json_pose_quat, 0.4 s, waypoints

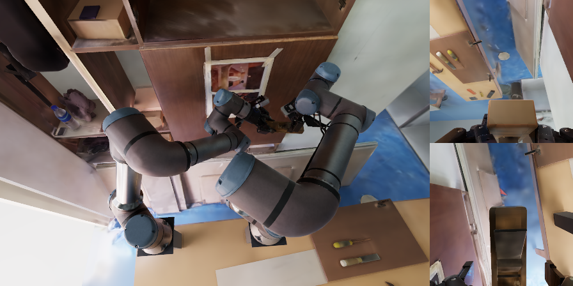R 409 -393 722, 2 14 -99, -98 18 1, 87. L 418 -328 696, -15 -81 -57, 98 -18 0, 50. Camera -101 -26 1489, 49 -2 -87, -7 -100 -2
{"right": {"position": [0.409, -0.393, 0.722], "rotation": [0.051, -0.638, 0.767, 0.047], "gripper": 0.087}, "left": {"position": [0.418, -0.328, 0.696], "rotation": [0.298, 0.679, 0.568, -0.357], "gripper": 0.050}}

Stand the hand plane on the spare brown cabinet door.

{"right": {"position": [0.411, -0.386, 0.696], "rotation": [0.057, -0.638, 0.767, 0.048], "gripper": 0.088}, "left": {"gripper": 0.010}}
